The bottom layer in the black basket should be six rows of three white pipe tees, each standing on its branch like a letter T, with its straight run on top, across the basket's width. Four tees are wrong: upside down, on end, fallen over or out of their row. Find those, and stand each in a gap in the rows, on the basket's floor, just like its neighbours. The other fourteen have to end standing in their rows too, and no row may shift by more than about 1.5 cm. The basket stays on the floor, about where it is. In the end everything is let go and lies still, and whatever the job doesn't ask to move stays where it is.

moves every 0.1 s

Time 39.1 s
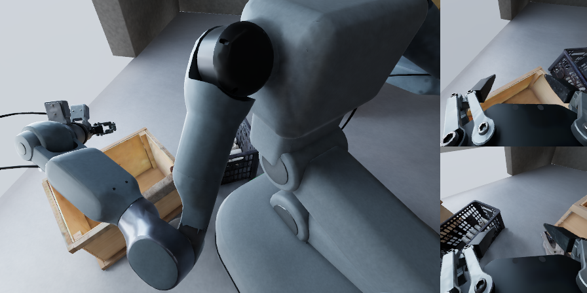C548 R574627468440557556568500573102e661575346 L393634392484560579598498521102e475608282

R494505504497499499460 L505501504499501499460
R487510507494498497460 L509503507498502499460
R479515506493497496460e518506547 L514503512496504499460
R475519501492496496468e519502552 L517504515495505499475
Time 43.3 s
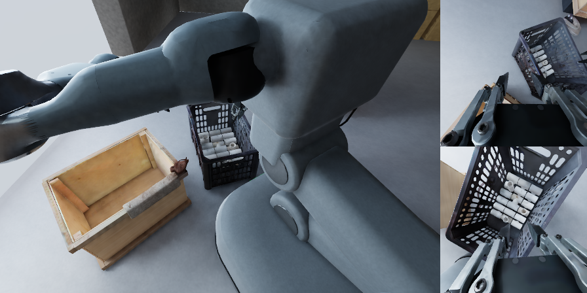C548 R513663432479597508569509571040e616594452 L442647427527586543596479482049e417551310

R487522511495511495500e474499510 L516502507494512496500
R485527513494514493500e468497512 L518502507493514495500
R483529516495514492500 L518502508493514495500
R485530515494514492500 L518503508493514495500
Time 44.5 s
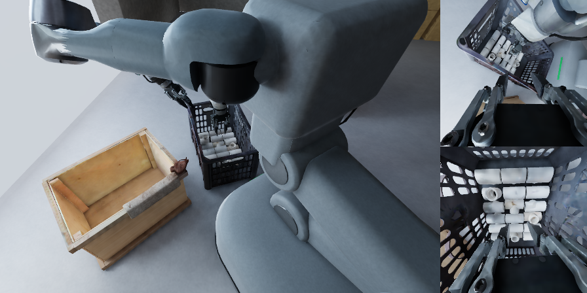C548 R497695443503599488596501529040e583597454 L467649433558581491564449442049e420543364

R496520505499504498500 L510505502495509497500e515494536
R497522502498503498500 L515504504495510496500e519493541
R500514501 L503503502497505499500
R501512500 L496502501
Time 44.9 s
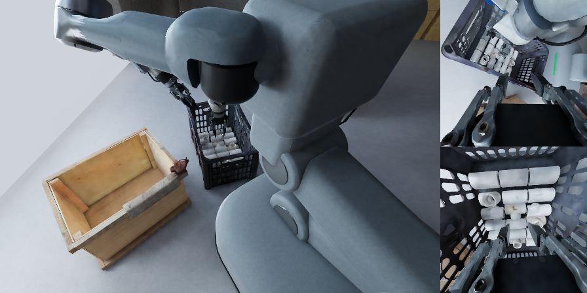C548 R496702445504599487597500526040e580598452 L471650434559578481556443439049e425542375

R500512498e494498501 L498501500
R501512497e494498501 Le503491505
R501509501 Le504488507
R500507501 L498500499
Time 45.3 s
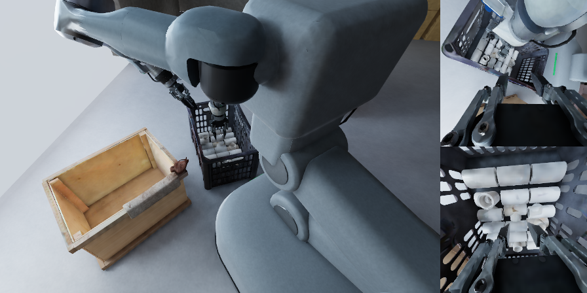C548 R496706444504599487597500526040e578598452 L470650434559578481556443439049e426540376

R500507500
R500507499
R501508498
R501506498 Le505489507
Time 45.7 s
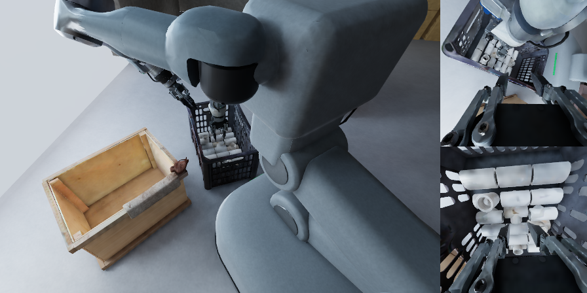C548 R496708445504599487597500526040e577598451 L470650434560578481556443440049e426539377

R501503498 Le505489507
R500501498 L498501499
R499501498
R499501498
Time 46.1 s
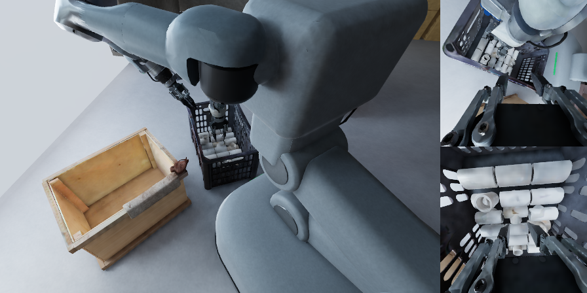C548 R496709444504599487597500526040e577598451 L470650434559578481556443439049e427537378

hold
hold
hold
hold
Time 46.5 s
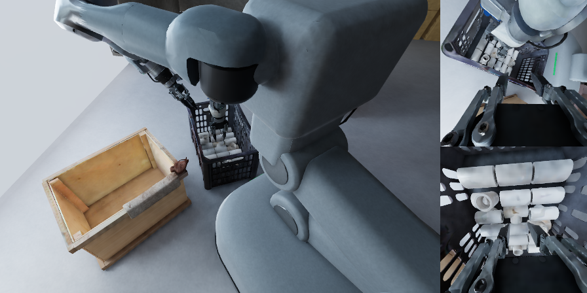C548 R496709444504599487597500526040e577599451 L470650434559578481556443439049e427537378

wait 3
R499506497
R497511495
R499516494
R501518497
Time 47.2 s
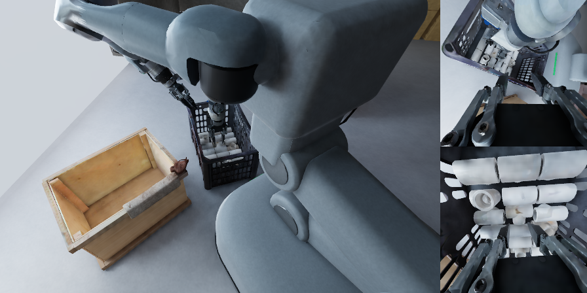C548 R495713442503599487596500526040e575600449 L470650434559578481556443439049e427537379

R503518499 Le503493505
R503516499 Le504491506
R502512499 L498500499
R502509499
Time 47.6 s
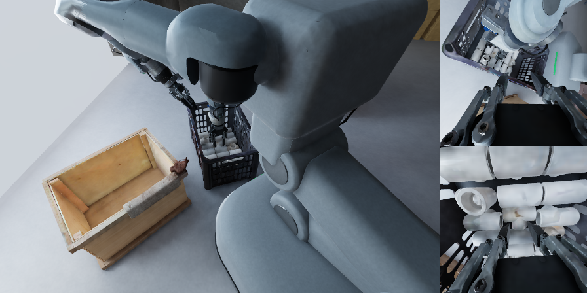C548 R496719442504599487597500526040e574602447 L470650434559578481556443439049e428535380

R501506500
R501505500
R501503500
hold
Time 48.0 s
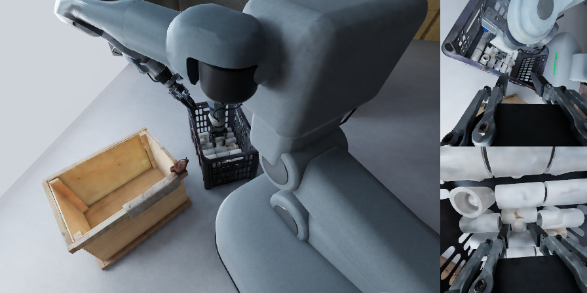C548 R496720442504599487597500526040e573602446 L470650434559578481556443440049e428535380

R500500500500500500482 Le504494505
R500500500500500500482 Le503494504
R500500500500500500487
R500500500500500500490
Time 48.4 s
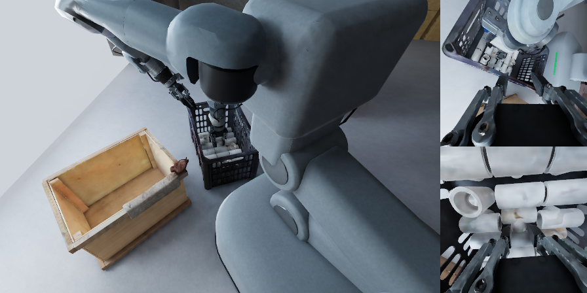C548 R496720442504599487597500526033e573602446 L470650434559578481556443439049e429534381

R500500500500500500490
R500500500500500500490
R500491500
R500481500
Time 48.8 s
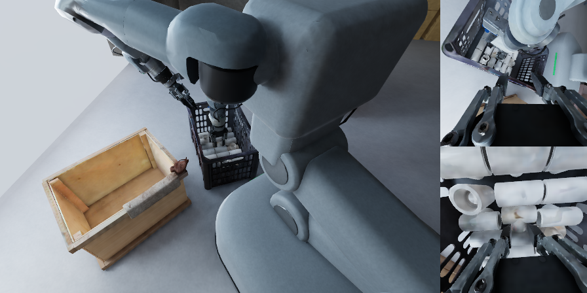C548 R496719441504599486597499526032e574602447 L470650434559578481556443440049e429534381

R499469501
R497462502501500501490
R496470501
R496470502505496503490
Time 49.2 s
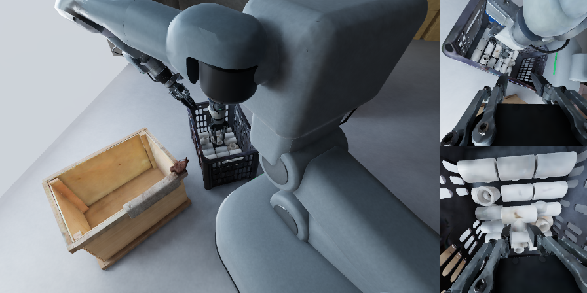C548 R496707442504599488596500527032e578599451 L470650434559578481556443439049e429533381

R498466505509494504490 Le503495504
R497466503509494504490 Le503494504
R496468502511492505490
R498469504514490506490
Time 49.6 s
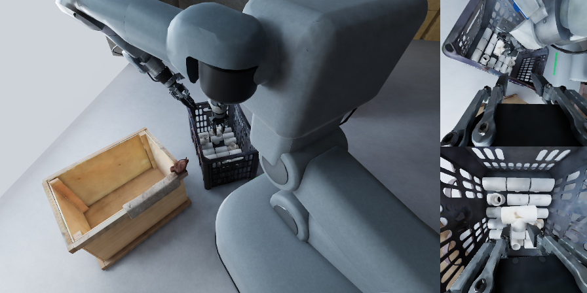C548 R495695444498600504593500536032e583595455 L470650434559578481556443439049e430532382

R499470504515490507490
R498472503515490507490
R498475503514489506490
R498477503514489506490e504485511
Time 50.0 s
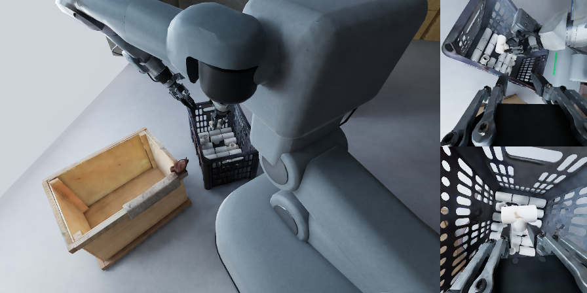C548 R494684447487596525587500549032e587591459 L470650434559578481556443439049e430533382

R499479505515490506490e503485510 L504502505
R500479504515490506490 L508503509
R500480503515490506490 L512505514
R500481504515490506490 L514507516
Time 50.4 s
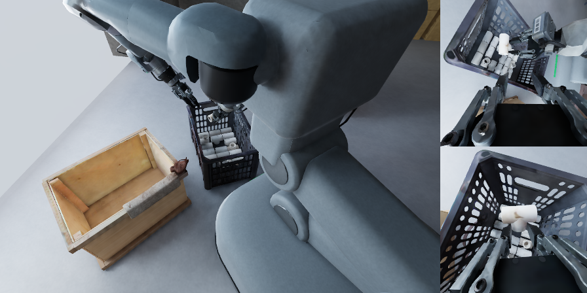C548 R493676449473586543580495560032e589587461 L474651438559578481556443439049e432534385

R500482504514491506490 L517508520
R501483505514491506490 L518509522
R502490502508495503490 L511506515
R503493501506496502490 L510505513
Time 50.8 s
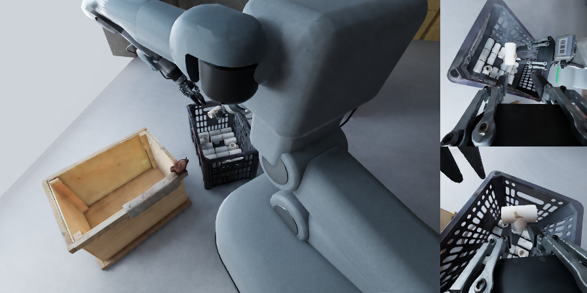C548 R493671451463576553574490567032e591585462 L479654445559578481556444439049e437538391

R499490504508496503490 L510505514
R501492504507496502490 L513506514
R501493503505497502490 L509505511
R501494503504497502490 L507504509
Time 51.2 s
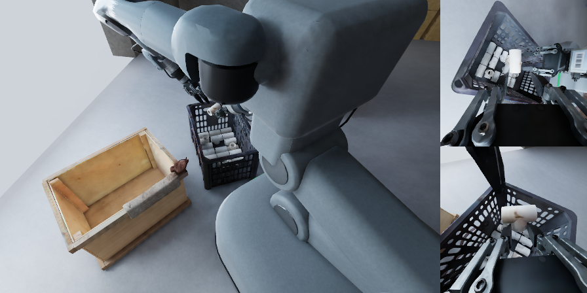C548 R493668452457570557570486570032e591584463 L483655449559579481556444439049e440541395

R501496502503498501490 L507503507
R500496502503499501490 L506503506
R499496502 L504502504
R500498500 L504502504
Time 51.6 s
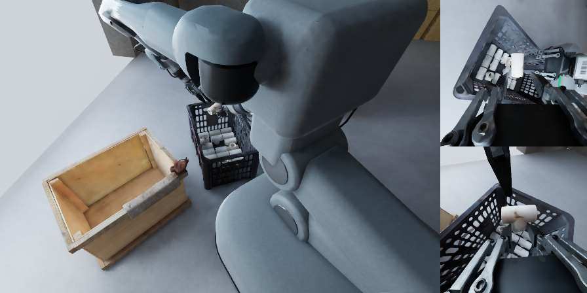C548 R493667452456568558569485571032e592584463 L485656452559579481556444439049e442542397

R500498500 L504502504
R500498500 L505502505
L504502503
L502501502
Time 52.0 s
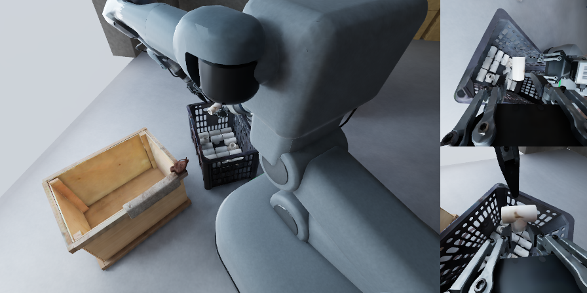C548 R493667452456568558569485571032e591584463 L486656453559579481556444439049e443543398

hold
hold
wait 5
L505506498500501500500
L510512497500502500500
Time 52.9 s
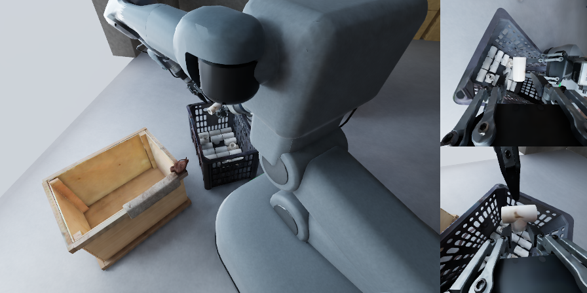C548 R493667452455568559569485570032e591584463 L487658453559578481555443439049e443544398

L512515495
L511514496
L508511496
L508508497
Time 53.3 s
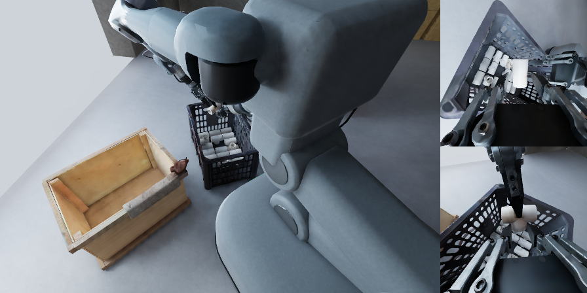C548 R493667452455568559569485570032e591584463 L491663452559579480555443439049e445547399

L505505498e498508498
L504503499e498508497
L502502499
hold
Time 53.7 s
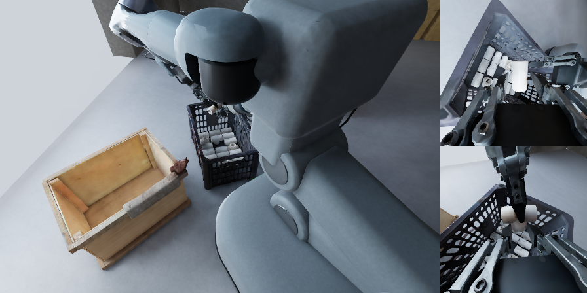C548 R493667452455568559569485570032e592584463 L493664452559578480555443438049e444549398

L499501499500500500474
Re504503498 L499501499500500500474
Re504503498 L499501499500500500481
L499500499500500500490
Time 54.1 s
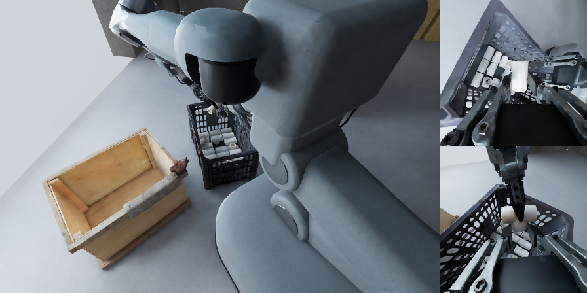C548 R493666452455568559569485570032e592585463 L493664451559578480555443438033e444549398

L499500499500500500490
L499500499500500500490
R500500501500500500516
R500500501500500500516
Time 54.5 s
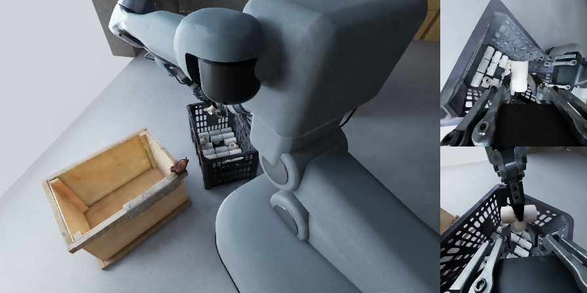C548 R493666452455568559569485570039e592585462 L492664451559578480555443438033e444549398

R500500501500499500513
hold
hold
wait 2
R508490491
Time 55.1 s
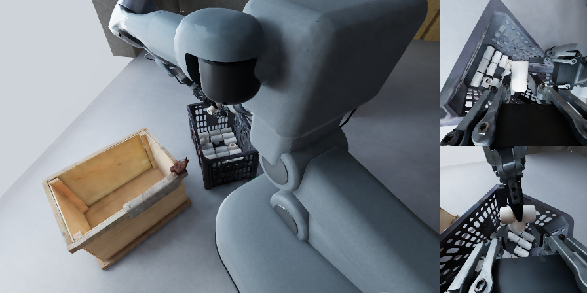C548 R493666452455568558569485571047e593584463 L492664451559578480555443438033e444549398

R515480483
R516478481
R519478486498495501500e529492502 L501505499502503502490
R525477491497492502500e546483503 L502510498504505505490
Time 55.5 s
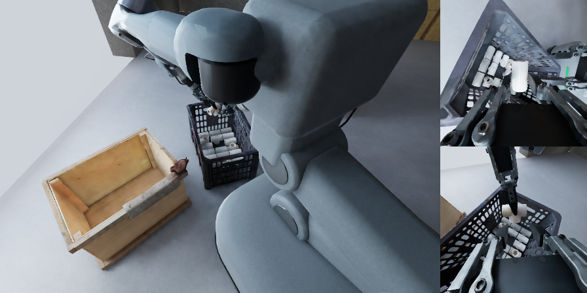C548 R501658447452568556566486574047e601581463 L492666451557580481555446436033e444549398

R528478493497492502500 L504510496505505505490
R525479495497490503500 L506515494508508507490
R526481501498488504500 L504522492510511510490
R529482508499486504500 L507524489510513511490e494501495
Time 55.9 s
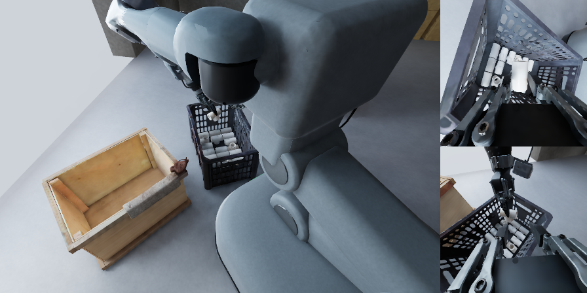C548 R511650446440567544553492584047e624568462 L491674450543589485552462423033e443546398

R529485510499485505500e576454475 L508525489511513511490e494505494
R527487517499485506500e572457465 L512525490511512509490
R525490520500485506500 L512528487510512510490
R519490526501485506500 L510531487510512511490
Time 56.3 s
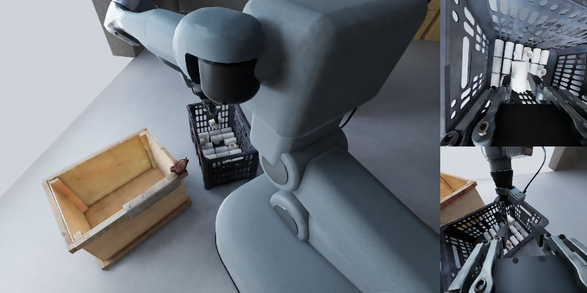C548 R520644450425561526531497595047e649551451 L492685448526596496543485411033e442548397

R516493526501485506500 L510534486510513511490e501518499
R509493526502487506500 L508533487508510508490e501524497
R506496523501489505500 L510528490505506504490
R502495519501491504500 L504522494504505504490
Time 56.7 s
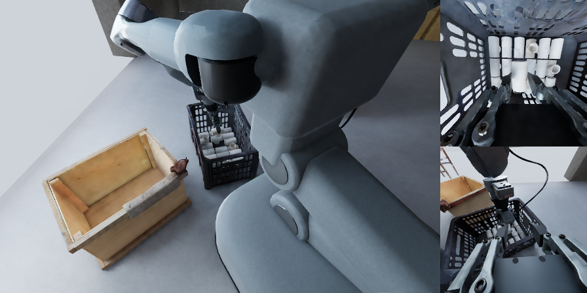C548 R523641456417554511512499599047e657545444 L494697446516599505532499405033e443555397

R503498516502495502500 L502513496502503503490
R501498512501496502500 L502512496
R500497509500495503500 L501512500e500515497
R499497511501496503500 L500513500e500516495
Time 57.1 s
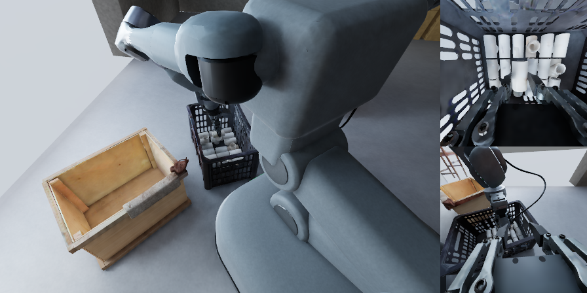C548 R523640459414551505506499600047e657545444 L495701445514599505529501404033e444558397

R499498509501497502500 L500510500
R499498507501497501500 L499508501
R498498507501497501500 L500507501
R498498506501497502500 L501507500
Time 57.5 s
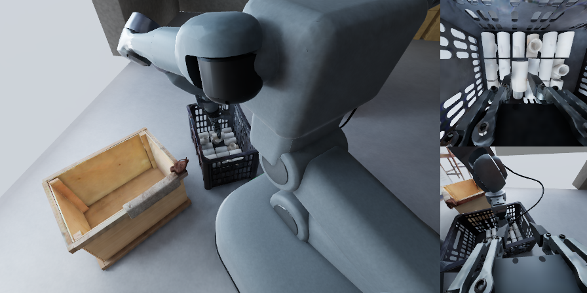C548 R523640462413549501500498600047e656545445 L494705445514599505530501405033e445562396

R499498506500497502500 L501508500
R500499505 L500507500e499510496
R499498505 L500504500e499508496
R498498502
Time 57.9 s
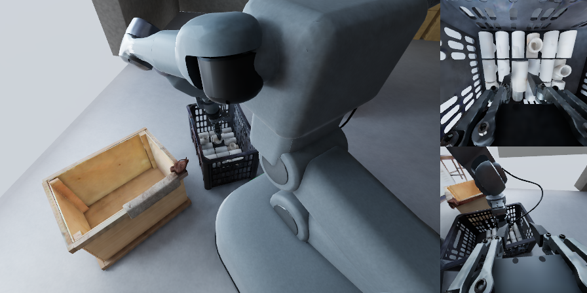C548 R523639463412548499498498600047e655545446 L495707444514599505529501404033e445564395

R499499502
R499499501
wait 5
L500506500501500497490
L500512499502500495490
L498518498501499497490
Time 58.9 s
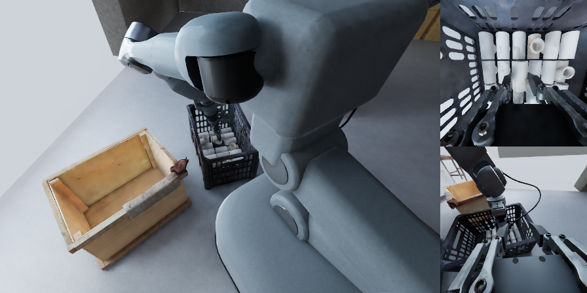C548 R523639463412548499498498600047e655545446 L495710445518598507530501405033e444567394

L499518499
L500516500e504518495
L500513500e502517493
L501508500
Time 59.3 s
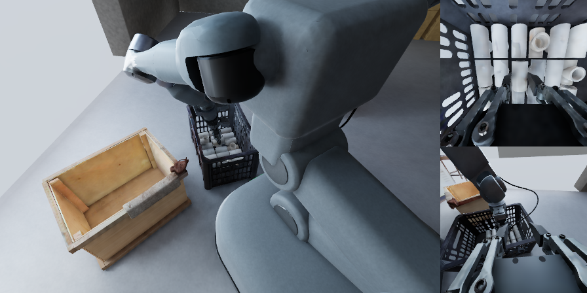C548 R523639463412548499498498600047e655545446 L494716444518598507530501405033e445573392

L500506501
L500506501
L502507500
L502507500
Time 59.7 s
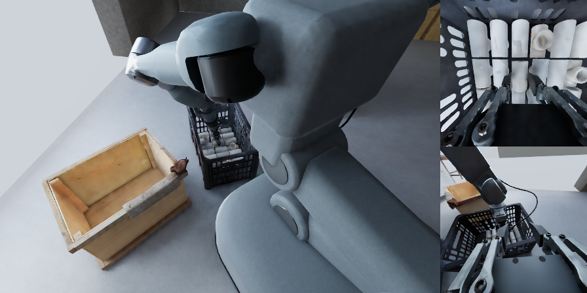C548 R523639463412548499498498600047e655545446 L494718444518598507531501405033e446575392

L502507501e502513494
L501506500e500512493
L502503500
hold
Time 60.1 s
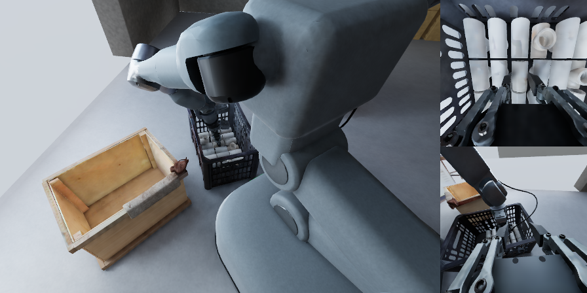C548 R523639463412548499498498600047e655545446 L495720444518598507530501405033e446578390

hold
hold
L500500500500501500514
L500500500500500500506
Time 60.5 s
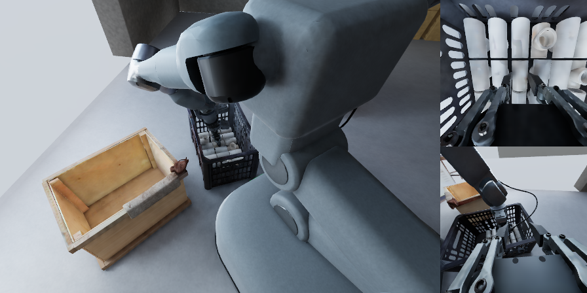C548 R523639463412548499498498600047e655545446 L494720444518598507530501405037e447578390

hold
hold
hold
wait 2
L499485499
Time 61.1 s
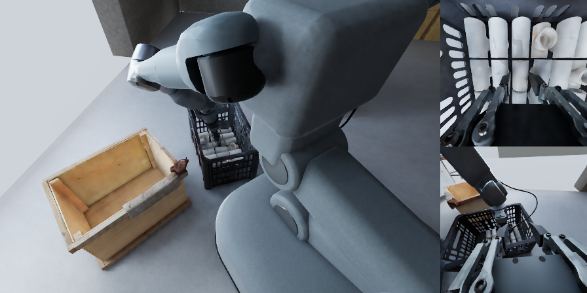C548 R523639463412548499498498600047e655545446 L494720445518598507530501405039e447578390

L498470499
L497474503
L489478507501507503500
L481480506499512506500
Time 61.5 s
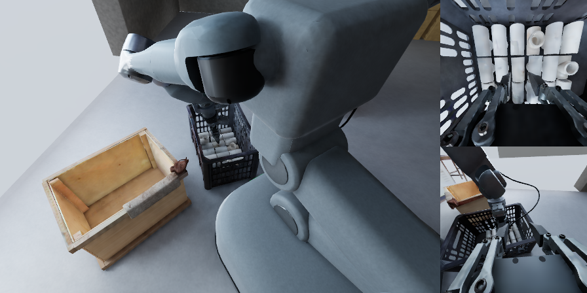C548 R523639463412548499498498600047e655545446 L491711444516599505525500403039e443571390

L481482510500510506500e498486505
L482490511501510506506e502493505
L483497508500510506506
L482498509500510506500
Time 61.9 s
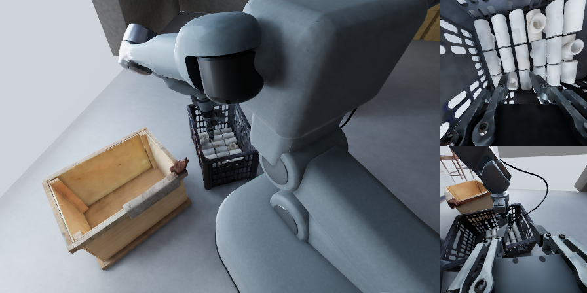C548 R523639463412548499498498600047e655545446 L485707447508600503510502401043e444567393

L487497508500506504500
L487499506500505503500e501502500
L489500506500506503500e500505499
L491500505500504503500
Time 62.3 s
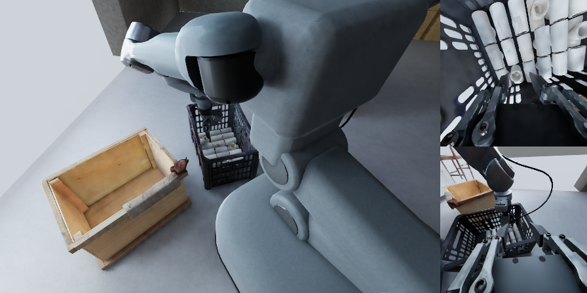C548 R523639463412548499498498600047e655545446 L480707449503600502502502400044e445566395

L492501504500504502500
L493500504500504502500
L491500504500504503500
L491499505500504503500e500504498
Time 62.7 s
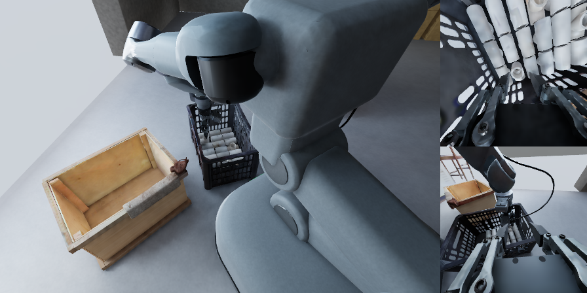C548 R523639463412548499498498600047e655545446 L478707450501600501497501400044e446566396

L493499505500503502500e498506496
L497500503
hold
hold
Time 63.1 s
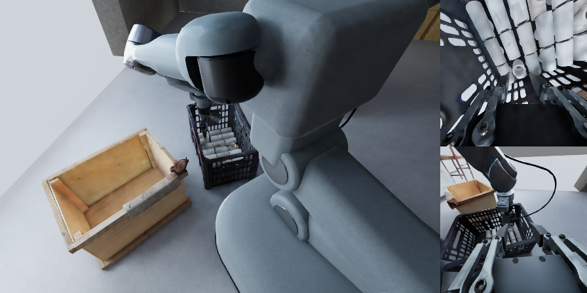C548 R523639463412548499498498600047e655545446 L476707451499600501494501400044e446568395

hold
L499508500
L500516500
L501516499
L501511499e502514495
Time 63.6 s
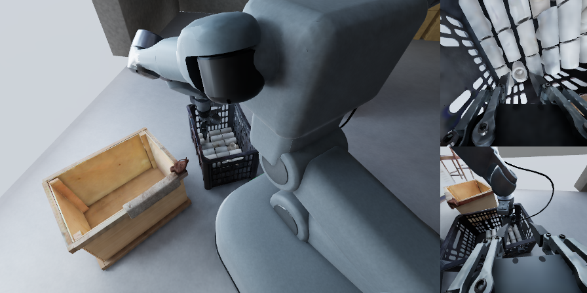C548 R523639463412548499498498600047e655545446 L476711451499600501494501400044e448571395

L499506501e500512494
L501505500
L500502501
L500501500
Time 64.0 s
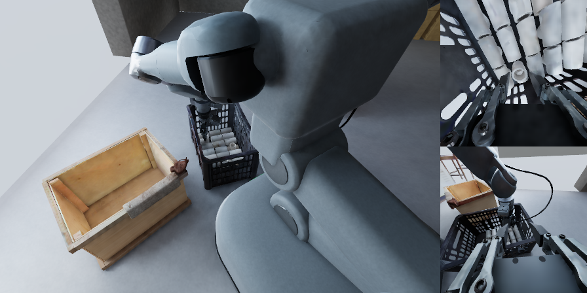C548 R523639463412548499498498600047e655545446 L476713451499600501494501400044e448574393

L500500501500500500478
L500500501500500500478e499504497
L500500501500500500484e499504497
L501501499500500500491
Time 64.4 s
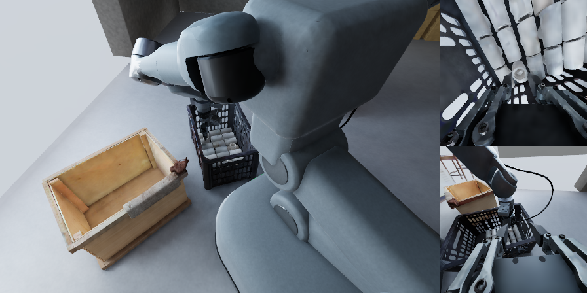C548 R523639463412548499498498600047e655545446 L476713451499600501494501400032e447575393

L500500500500500500491
L500500500500500500491
R495503499500498501500 L500491500
R489505498 L500481500
R485508497500497501500 L500468502
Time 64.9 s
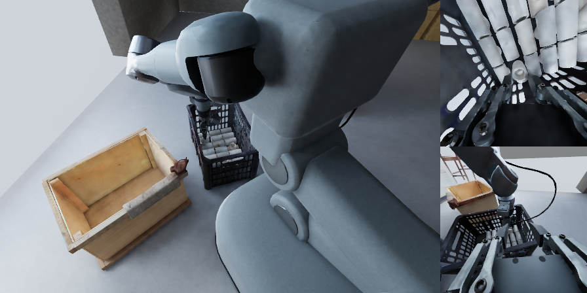C548 R519640462412547497496498600047e652547449 L476709450499600500494500400032e445573392

R483509496500497501500 L501462504501500499490
R487508498 L502470503e485489490
R487508498500498501500 L501471503503501495490e480492482
R485509497500498501500 L503467501504501491490
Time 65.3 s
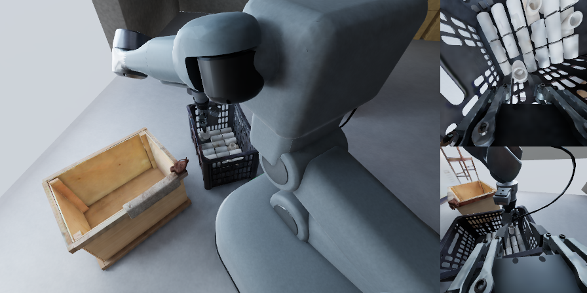C548 R513643461411545494492498600047e647549454 L476697451504600502494503400032e438567388

R482510496500497501500 L499461502504500491490
R490507498 L501473505503501494490
R487508499500498501500e490512505 L502474503503501492490
R481511497500497501500e484516508 L501468501505501487490
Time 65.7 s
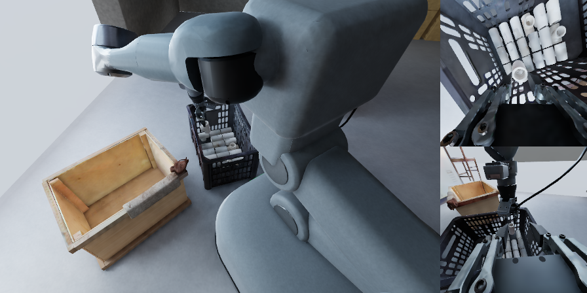C548 R507645460411544491489498599047e641553457 L477686451517598506494508400032e431562380

R481509495500497501500 L494469504505500489490e480495471
R480511495500497501500 L494469504505500488490e483499469
R475514495500496502500 L500466502506501484490
R470515494501495502500 L490466500507500483490
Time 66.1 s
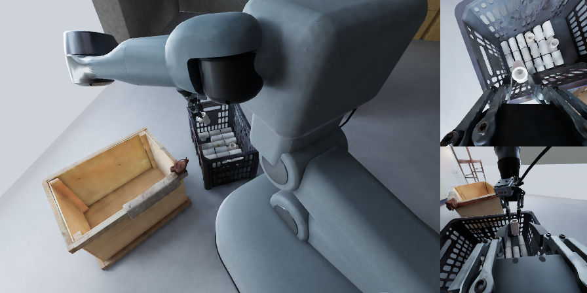C548 R498649457410542486484497599047e633559461 L475675452533593513496515401032e424560368

R473515496501496502500 L489469500507500483490
R484510498e486515503 L492482501504500490490
R487510498500498500500e489514501 L489488500503500493490
R485510498500497500500 L493486499504501491490
